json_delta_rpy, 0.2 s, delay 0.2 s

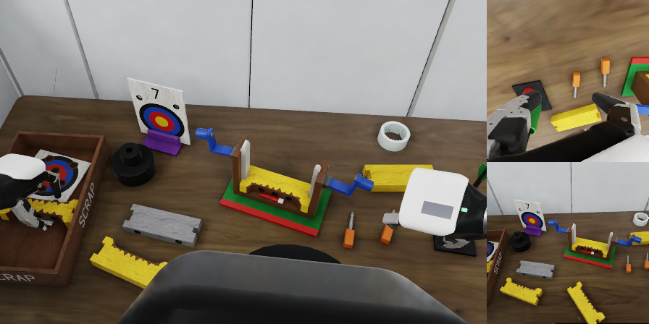R 357 -247 176, 22 -7 -97, 35 94 1, 60, tips -5 99 187, -5 179 181, -14 122 115, -33 124 111, -52 128 109. L 461 433 46, -4 -23 -97, 98 -22 1, 57, tips 10 103 184, 8 178 179, 17 123 114, 36 124 110, 55 128 108. Camera -3 21 815, 61 2 -79, 4 -100 0

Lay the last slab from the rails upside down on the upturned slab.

{"right": {"grip": 0.64}, "left": {"position": {"x": 1.9, "y": -13.7, "z": 30.5}, "rotation": {"roll": 0.2, "pitch": 0.0, "yaw": -1.7}, "grip": 0.61}}
